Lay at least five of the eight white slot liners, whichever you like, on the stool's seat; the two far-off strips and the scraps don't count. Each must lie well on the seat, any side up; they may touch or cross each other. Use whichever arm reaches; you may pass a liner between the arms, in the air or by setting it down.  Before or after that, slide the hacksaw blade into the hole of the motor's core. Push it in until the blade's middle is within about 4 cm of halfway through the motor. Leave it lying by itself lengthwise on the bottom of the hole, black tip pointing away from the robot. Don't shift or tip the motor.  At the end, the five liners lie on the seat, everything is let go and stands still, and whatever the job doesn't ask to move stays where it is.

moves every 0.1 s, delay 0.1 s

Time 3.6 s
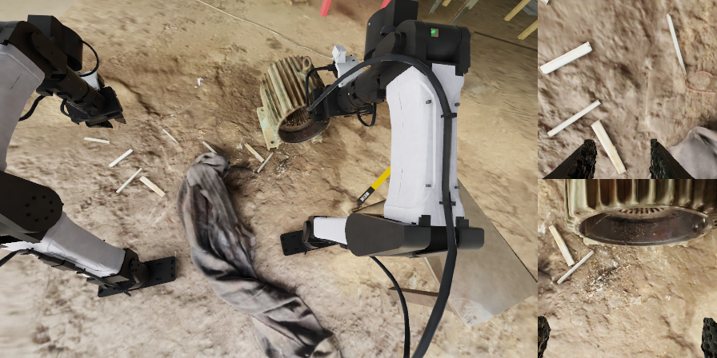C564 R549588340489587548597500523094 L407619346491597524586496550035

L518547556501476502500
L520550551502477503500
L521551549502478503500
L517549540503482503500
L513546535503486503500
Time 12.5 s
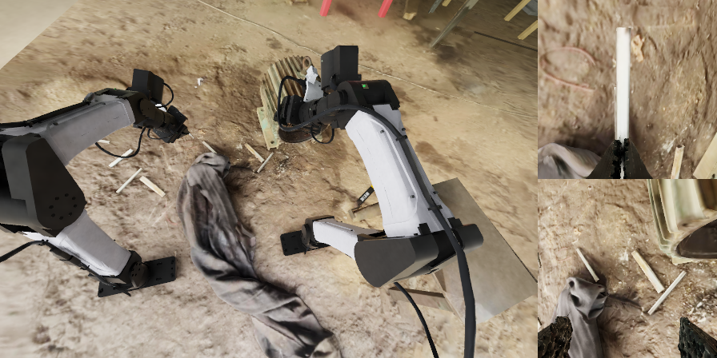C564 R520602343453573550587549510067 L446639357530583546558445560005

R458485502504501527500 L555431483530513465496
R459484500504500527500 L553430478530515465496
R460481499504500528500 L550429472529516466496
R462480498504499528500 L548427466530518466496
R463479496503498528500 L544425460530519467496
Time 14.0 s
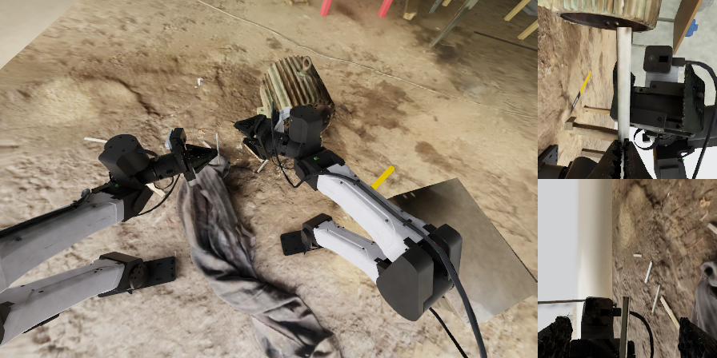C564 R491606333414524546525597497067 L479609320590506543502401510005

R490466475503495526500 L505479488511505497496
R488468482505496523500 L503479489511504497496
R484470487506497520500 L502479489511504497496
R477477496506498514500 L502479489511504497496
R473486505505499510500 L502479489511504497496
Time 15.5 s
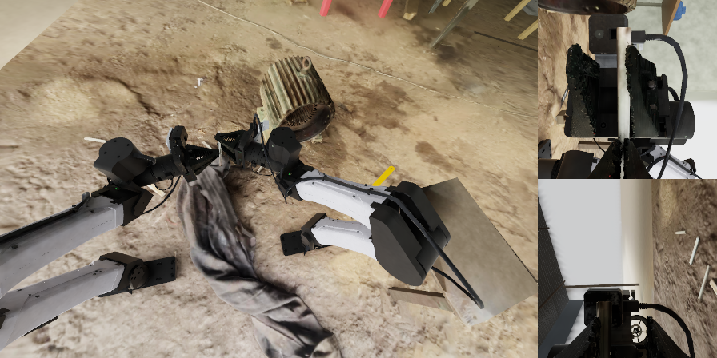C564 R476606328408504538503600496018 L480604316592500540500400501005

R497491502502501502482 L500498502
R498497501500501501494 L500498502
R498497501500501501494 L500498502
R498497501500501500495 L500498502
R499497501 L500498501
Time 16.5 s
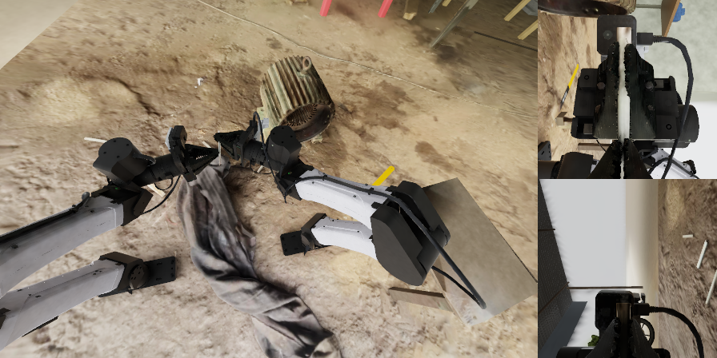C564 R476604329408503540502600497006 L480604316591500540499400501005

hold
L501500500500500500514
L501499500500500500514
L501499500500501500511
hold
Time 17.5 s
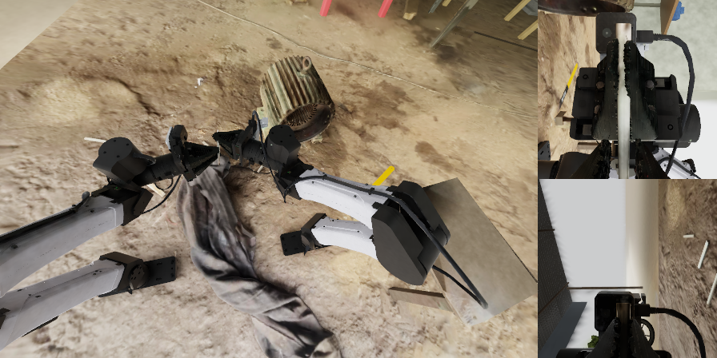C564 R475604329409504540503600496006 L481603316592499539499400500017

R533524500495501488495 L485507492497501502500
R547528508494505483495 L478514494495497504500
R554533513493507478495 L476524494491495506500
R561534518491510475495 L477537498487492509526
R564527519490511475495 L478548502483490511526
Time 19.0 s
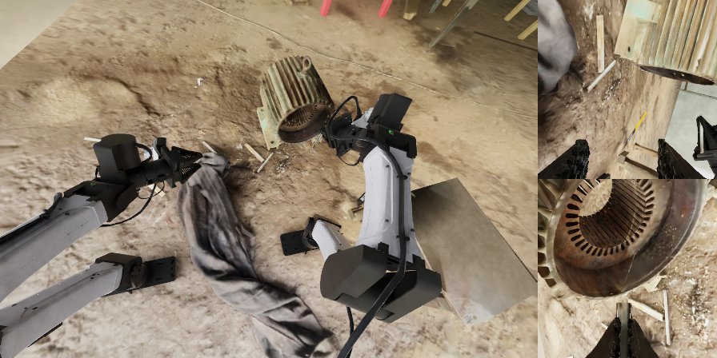C564 R560608342475565572550572452006 L462627323567546558531411534043

R563498458485510484495 L470541492481489523500
R560497455485509485495 L469540490481489523500
R557495451485509486495 L468538487481490523500
R556494448485509487495 L466537485481491523500
R553493445485508488495 L465535482480492524500
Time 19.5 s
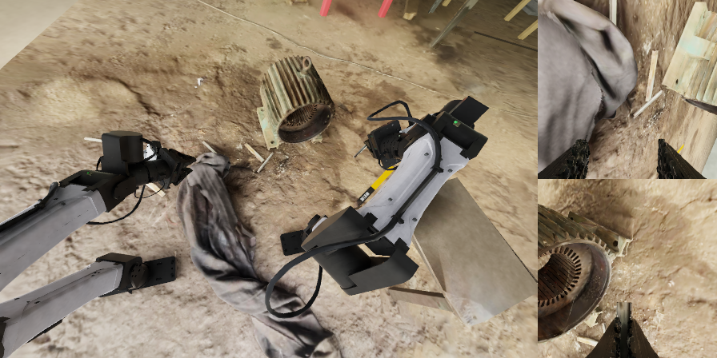C564 R590602327506576564551553432006 L453636323548567556545426550043

R550493444485508489495 L464533481480492524500
R546494442485507491495 L462531479480492524500
R544494440485507492495 L461529476480492524500
R542496437485506493495 L459527474480492524500
R540497436485506494495 L458525473479492524500
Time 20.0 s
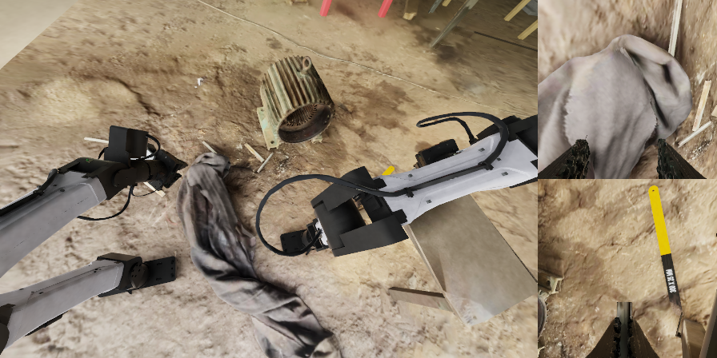C564 R614596304531582548544532416006 L444642321527584548555446564043

R537500434485505496495 L458523472479493524500
R535501433485505497495 L457521470478493525500
R532503431486505497495 L455518469478493525500
R530504430487504498495 L454515468478493525500
R528504428488504498495 L455514469480493523500
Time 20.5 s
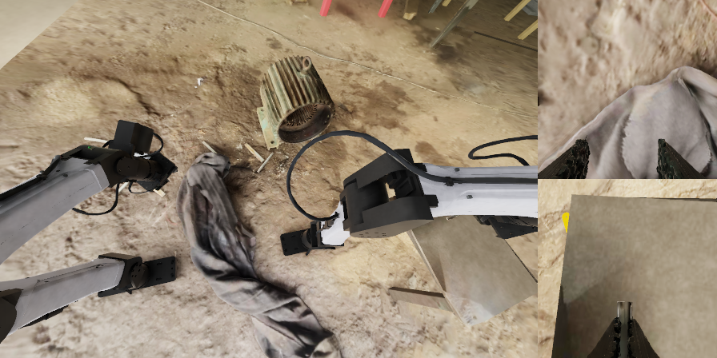C564 R632594275544586527533513407006 L433646318504594535560470574043

R528504428488504497495 L457514470481493522500
R522510437490504498495 L463516473483494519500
R520513446492503497495 L468517476484495517500
R515518464495502497495 L474520478486496514500
R512522477497501497495 L477522480488497511500
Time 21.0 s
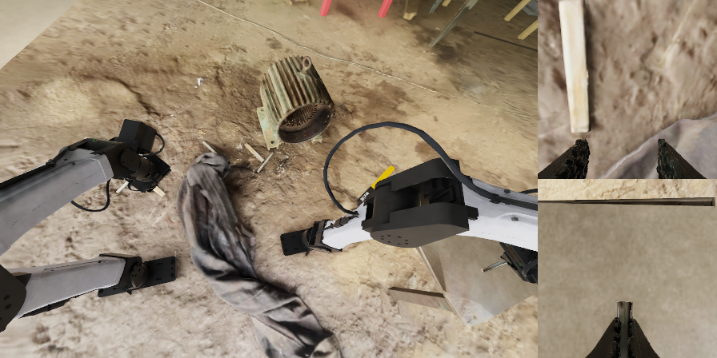C564 R640597249548587513524501403006 L425650316488596525559486579043

R506526490499500499495 L481522480490497509500
R501526496500500501495 L483523479490498507500
R499516500501500500495 L485523477490498507500
R497509501501500500495 L486521476490498507500
R497504501 L486517477491498506500
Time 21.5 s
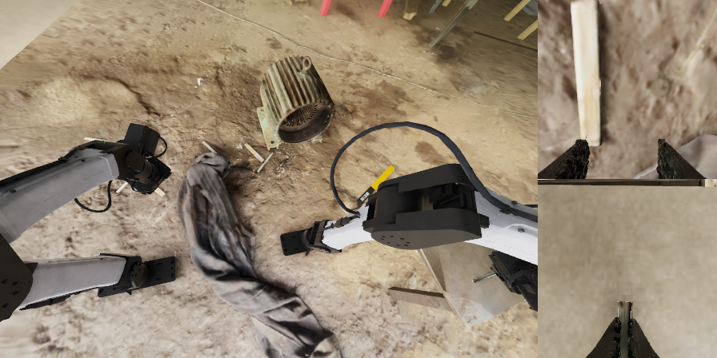C564 R642605247546588512524501403006 L424654315486597522559490580043

R497502502 L487514478491498506500
R496502502 L487513479491498506500
R496502502 L487512479491498506500
R496502502 L487512479491498506500
R496502502 L487512479491498506500
R497501502 L488511481492498505500
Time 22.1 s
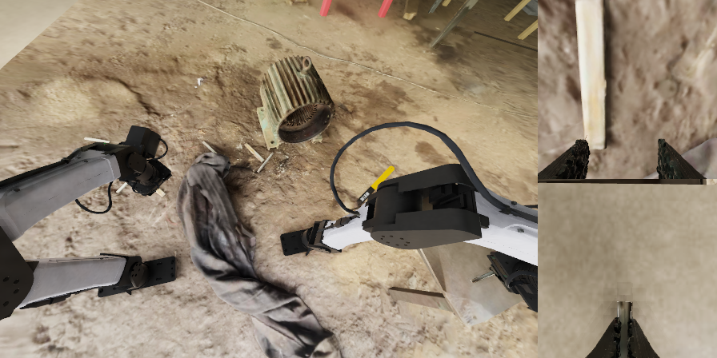C564 R641606247546588512524501403006 L422656313484597520559493581043

R498499501 L492507485494499504500
L495503490496500503500
L498501492497500502500
L499500494
L500500496
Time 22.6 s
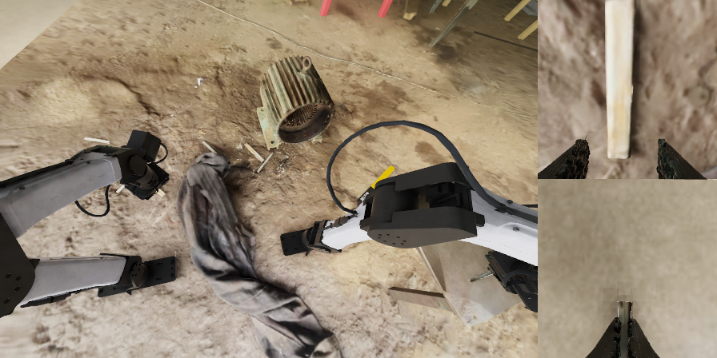C564 R641606247547588512524501403006 L420658310480597516558499582043

L501500497
hold
hold
hold
hold
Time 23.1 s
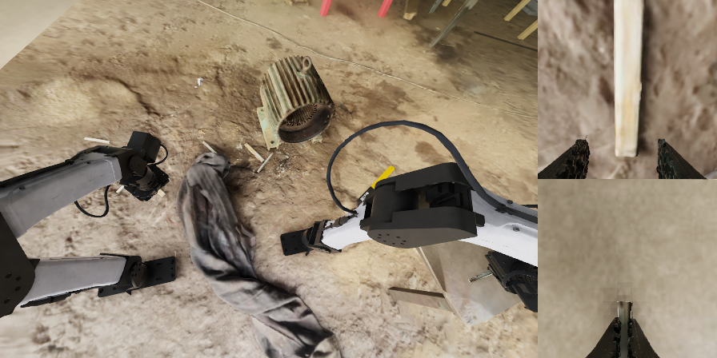C564 R641606247547587513524501403006 L420658310480597514558500582043

hold
hold
hold
R500500500500500500516 L501502501
R500500500500500500516 L500505501
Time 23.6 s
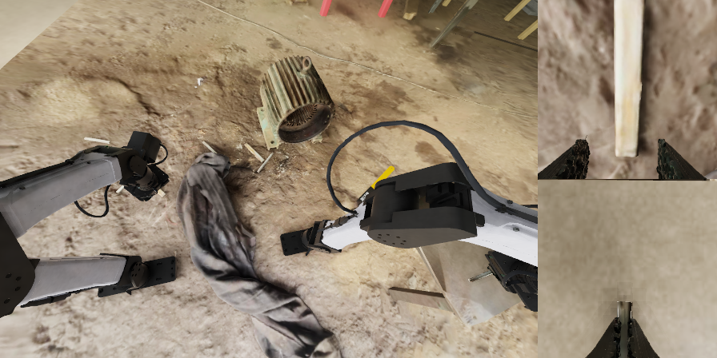C564 R641606248547587513524501403008 L420658309480597514558500582043

R500500500500500500513 L500506501
L500508503
L501508506
L501508507
L501509509503501499500
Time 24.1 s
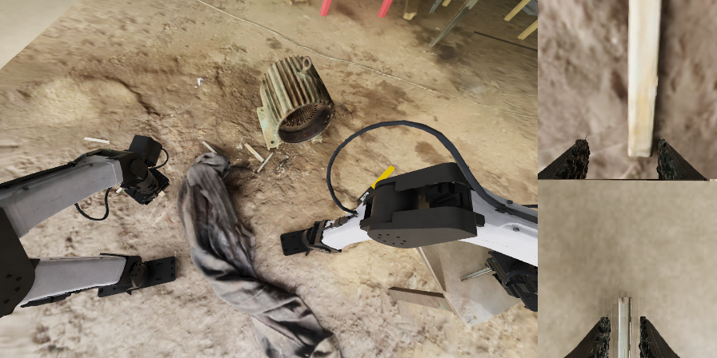C564 R641606248547587513524501403021 L419660307479597511558503582043

L500510510503501499500
L500509510503501499500
L500509510503501499500
L500509511504500499500
L500510510504500499500
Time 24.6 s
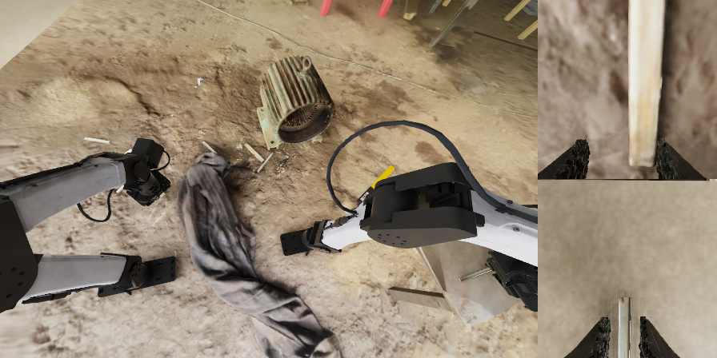C564 R641606247547587513524501403021 L420663307479597511558503581043

L500510510504500499500
L500510510504500499500
L500510511503500499500
L500500500500500500500
L500500500
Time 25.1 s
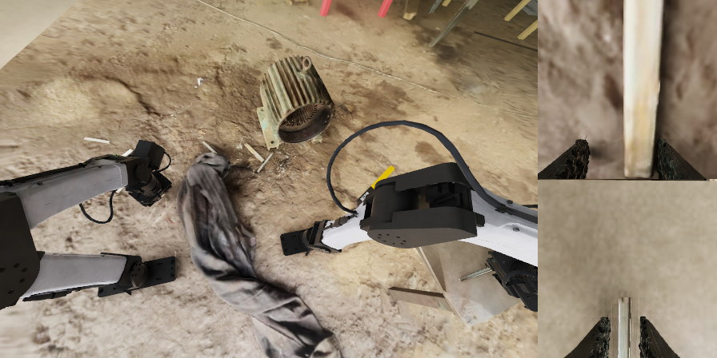C564 R641606247547587513524501403021 L420665307479597513558502581043

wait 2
L500501501
L500502501
L500502501500500500460
L500502501500500500460
L500502501500500500479
L500502501501500500484
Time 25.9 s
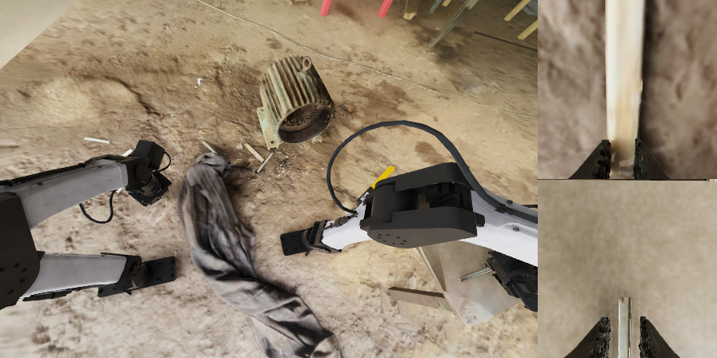C564 R641606247547587513524501403021 L420665307479597513558502581017

L500502501501500500484
L500502501501500500484
L500502501
L500502501
L500502501
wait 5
R497497501501500501500 L500499497498500500490
R494493503502500503500 L500495494497500500490
R492485510503501503500 L502484496498500498490
R490477517504501504500 L505474498500501497490
R487476534507500504540 L513458506506502493490
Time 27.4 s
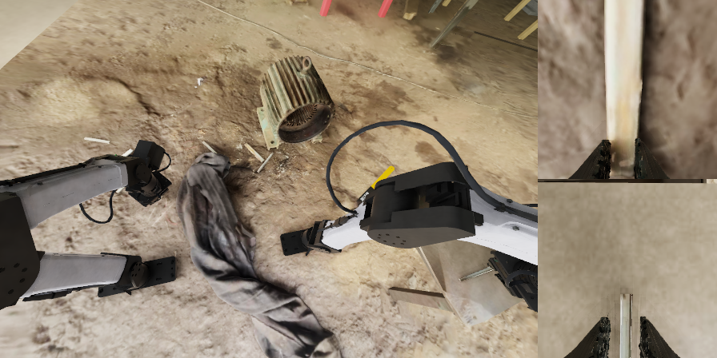C564 R640602248548587513523501403021 L419664306479597511558504581017

R482479551511499506540 L521445518513503489490
R473488569514497507538 L531440529520504483490
R466489577515496507518 L539442532523506479490
R459492580516496507509 L546450529523508476490
R455498579517496510500 L550453530524509474490
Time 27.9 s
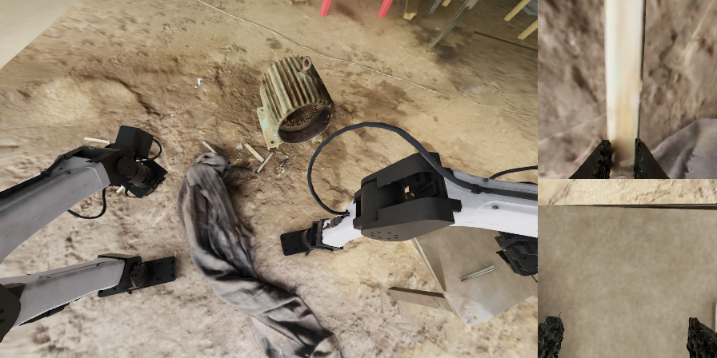C564 R633595272545585527532513406077 L427648313493595530560480577017

R453504576517495512500 L553455531525509472490
R453505573517495513500 L555456534526509470490
R450507571516494514500 L555458531526510469490
R450506569516494514500 L555461526524512468490
R449507566516493514500 L555460523524513468490
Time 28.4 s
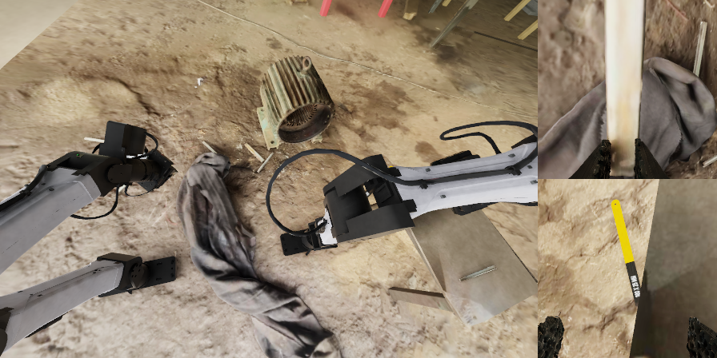C564 R614597303529583548543534416077 L441639320522585549557448564017

R449507564516493514500 L555455522524514468490
R447508561516492514500 L554450519525515468490
R445507560516491515500 L553446516525516468490
R442506557516490516500 L550442511525517468490
R440504555516489517500 L549439507526518468490
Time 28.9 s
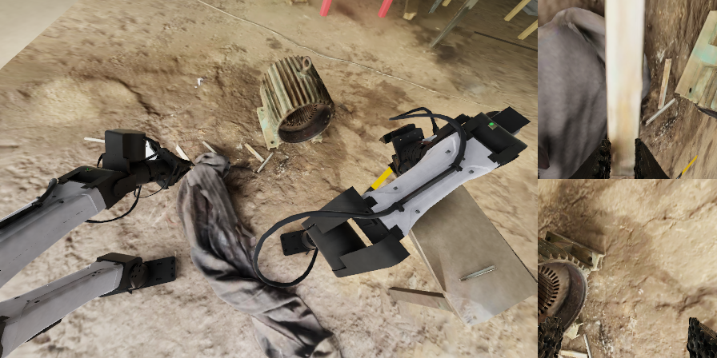C564 R589602326504576565549555432077 L456634323551564557543423548017

R436502551516489518500 L545435503526519469490
R433500548516488518500 L543432498526520469490
R429496543516487519500 L540429493526522470490
R427493539516486519500 L537427487526523471490
R424489533515485520500 L533428481526524473490
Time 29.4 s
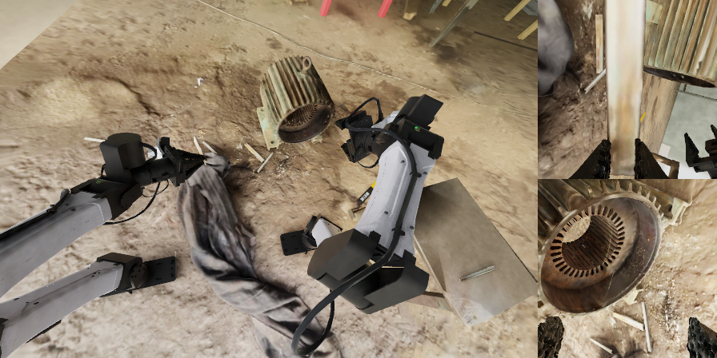C564 R560607342472563573548575454077 L467623323575535556523407528017

R422486527515485521500 L529429477526524475490
R420482518515484522500 L526437478524522479490
R419479511515484523500 L525444480521519482490
R421475501515483524500 L524456484517516487490
R422471494515483525500 L522466488513513491490
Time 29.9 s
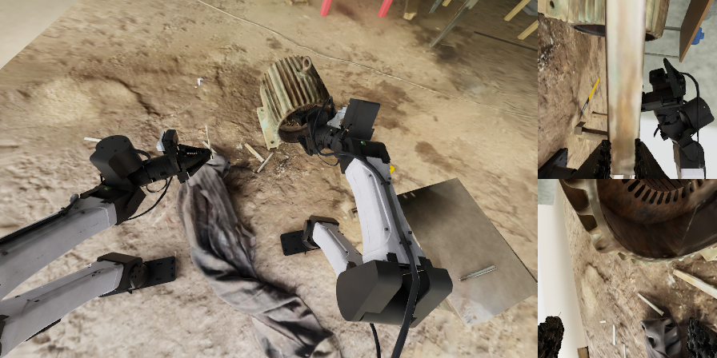C564 R526608345440543567536590475077 L475610319588508546505401509017

R426467483515483526500 L518474491510510494490
R429464476515483526500 L515478493509508495490
R437461469514484526500 L511477494509507496490
R444460466514485526500 L508476495509506496490
R452466473512489523500 L506475495510505496490
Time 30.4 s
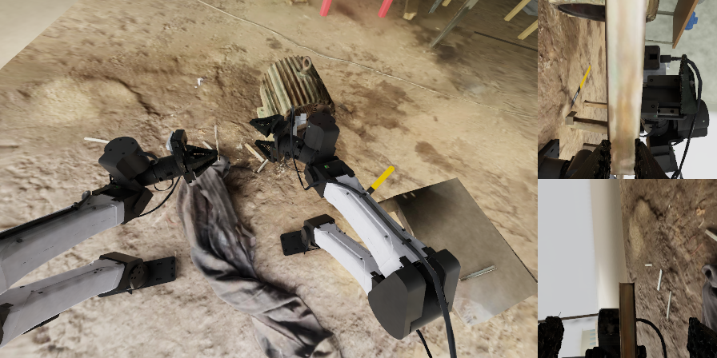C564 R496604331413516547514599492077 L479610318591506542503400509017

R458472481510493519500 L506475495510505496490
R463481498507499514500 L506476495509505497490
R466491509504502509500 L505477495509505497490
R473497516502505506500 L505478495508504497490
R478498517502505504500 L504480497508503497490
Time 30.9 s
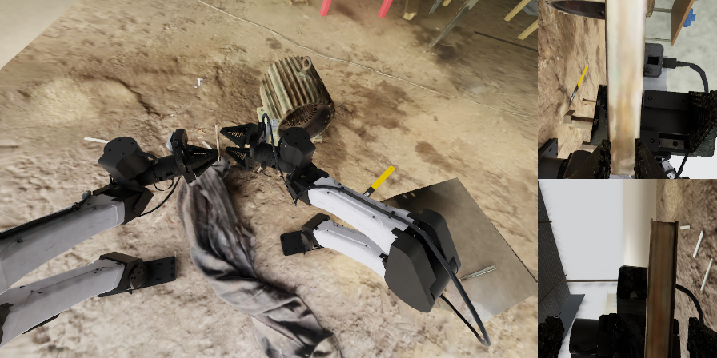C564 R480605325407505536504600496077 L480607317592504540501400506017

R484493515503505504500 L502484498506502498490
R488491513503504504500 L500489499504501499490
R492485511503504504500 L500495499
R494482510504504505500 L499498500
R495481510504504505460
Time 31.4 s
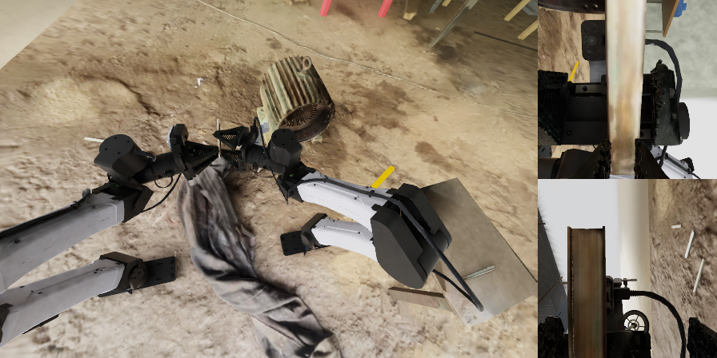C564 R477609326407507536506600495077 L480603317593500538500400501017

R495482509503504504460
R495484509503504504460
R496491508501504502462
R497495508500504501471
R498501507498504500483
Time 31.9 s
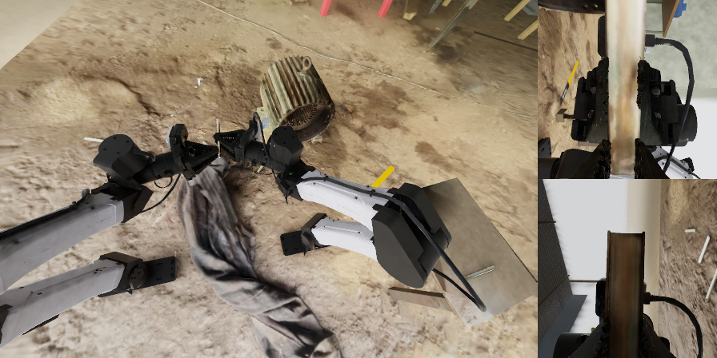C564 R476604327407502537502600499018 L480603317592500538500400501017

R499501506498503500483
R500501505499503500483
R501501504 L502500498
R501501504 L502500498
R501501504 L502500498
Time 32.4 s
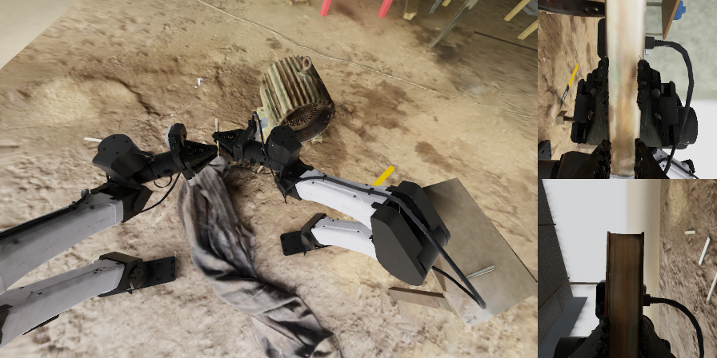C564 R475604328407502538502600498018 L480603317592500539500400501017

R501501504 L502500498
R501501503 L502500498
R501501503 L502500497
R501501503 L502500497
R501501502 L502500497
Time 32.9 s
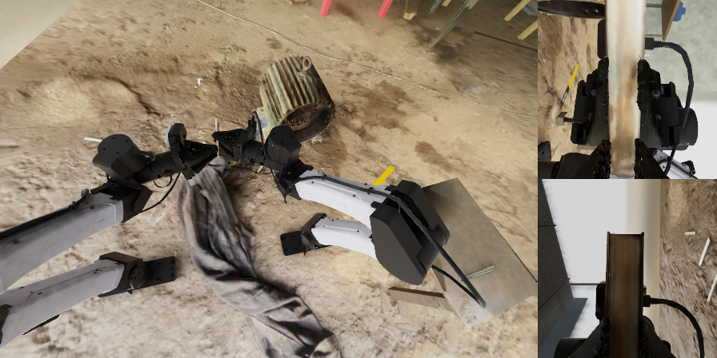C564 R475604328408502538501600498018 L480604318592500540500400501017

R501501502 L502500497500502500514
R501501502 L502500497500502500514
R501501502 L501500497500502500512
R500497495 L496502503
R499497493501496500490 L495502505
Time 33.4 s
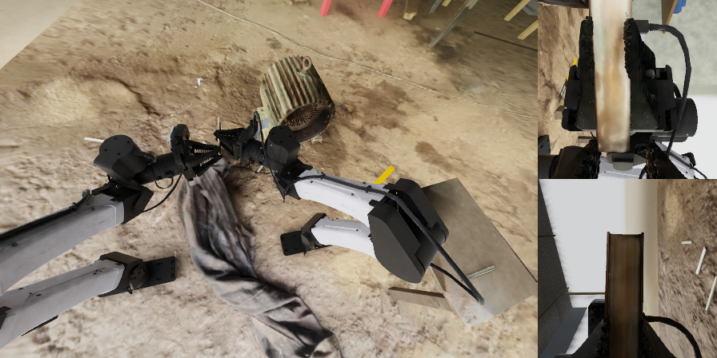C564 R476605330410503543502600497018 L482603315593500536499400500030

R499497493501496500490 L496502505
R502502490500495498490 L494503502
R506506488498495497490 L492504500499500501500
R518514490496496492490 L486506497
R528523494494498488490 L482510493499500503500
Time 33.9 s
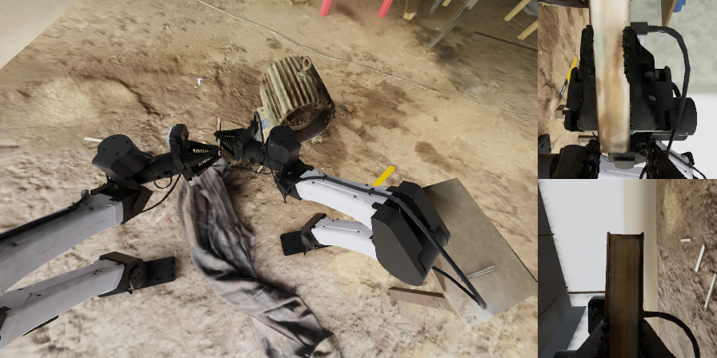C564 R477605329409505542503600495018 L480602316593499536499400499030

R541528502493502482490 L478519493499500506500
R546531506492504478490 L476530493498499510500
R552530508491506476490 L476544499496497514505
R555523509491507476490 L478553502496496517505
R560520503490507476490 L481558504497497521500
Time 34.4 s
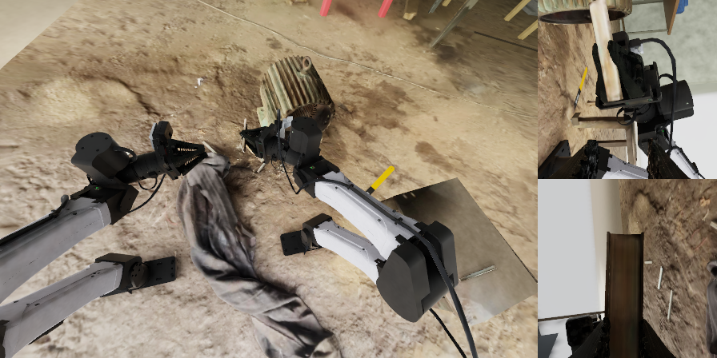C564 R498609337420527554523596486018 L470605316591505540510401490034

R564521498488508475490 L481560506497497523500
R568520490487508476490 L480559507498498524500
R570518485486509476490 L478556509498497525500
R571515481486509478490 L474554508498497526500
R571511478486509479490 L472553506498497527500
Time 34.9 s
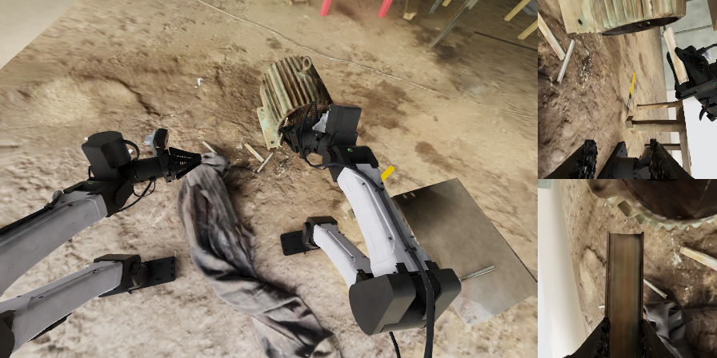C564 R529611342447553566544584468018 L464621319586526544536408485034

R571508475486510479490 L468552504498499528500
R570507473485510480490 L466551501497500528500
R569505468485510480490 L464549498496501528500
R568503465485511481490 L463547494495502528500
R565500460485510482490 L461544491494504527500
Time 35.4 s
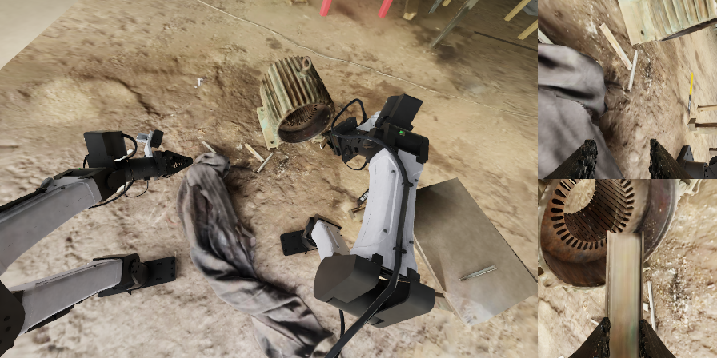C564 R562607336480570568552567447018 L452633323574548547562425480034

R563497457485510483490 L459542489493505527500
R560495453484509484490 L457539486492506527500
R558494450484509485490 L457537483491507526500
R554493446484508486490 L456535480490508526500
R552493444484508487490 L454533478489509525500
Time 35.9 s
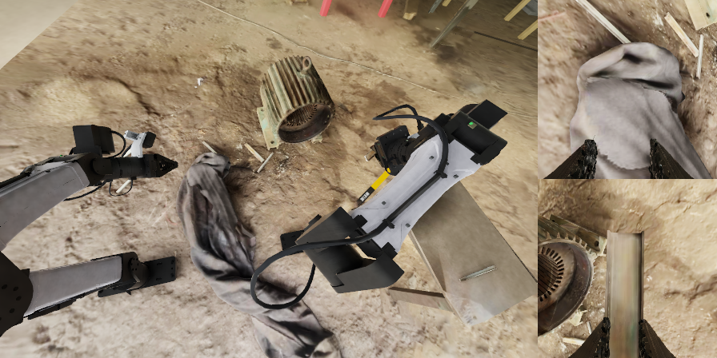C564 R592600319513580559550546427018 L435641325557568546582449474034

R548494441484507489490 L453530475488510525500
R546495440484507490490 L452528474487511524500
R544498437483506492490 L452525471486512523500
R542499436483506493490 L451523469485512522500
R539501433484506494490 L450520467484512521500
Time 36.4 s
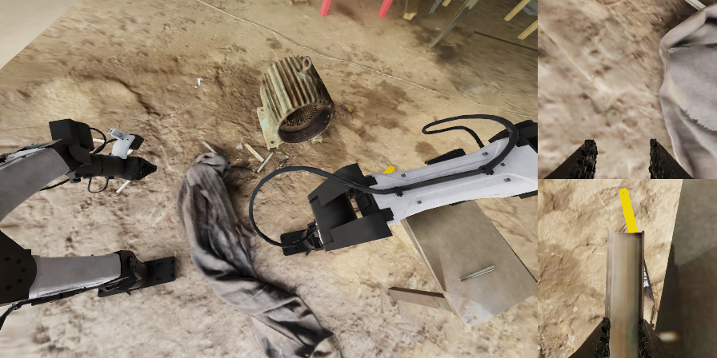C564 R615595294537584539540523411018 L415645323537583541591476466034

R537502432484505495490 L450518467484513521500
R534503430485505496490 L451517467483513519500
R534502430486505496490 L452516467483512518500
R529507437488505497490 L458518470484510514500
R527510446490504496490 L465519472486508511500
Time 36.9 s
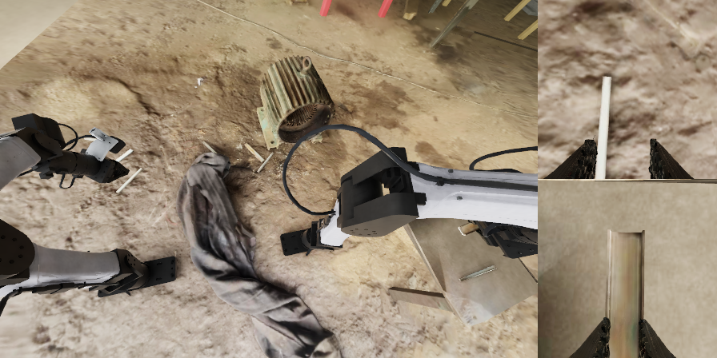C564 R630595265546587518526505404018 L393646320516592534590501456034

R519517464493502496490 L477524475487505507500
R514522477496500497490 L485527478488503503500
R507527490499499500490 L494529481489501500500
R502526497 L499531482489499498500
R500519500500499501490 L503529482490498497500
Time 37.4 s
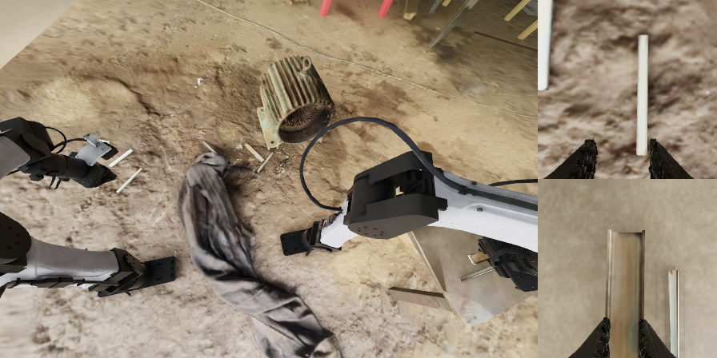C564 R634602255548587512524501403018 L386650317510595530587506451034

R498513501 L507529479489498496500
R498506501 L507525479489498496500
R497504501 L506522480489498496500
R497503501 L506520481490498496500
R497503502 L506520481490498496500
